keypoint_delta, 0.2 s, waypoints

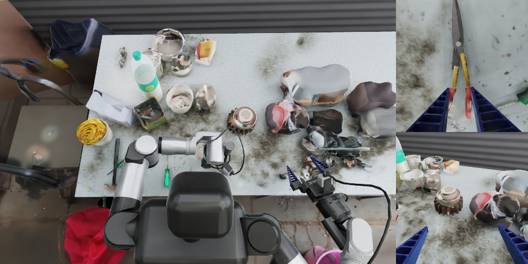R 403 912 189, -34 27 90, 93 -2 36, 103. L 51 1136 246, 0 100 -1, -67 -1 -74, 33. Camera 1171, -1 94 33, 100 1 0

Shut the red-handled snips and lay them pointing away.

L500477501523501526479500477
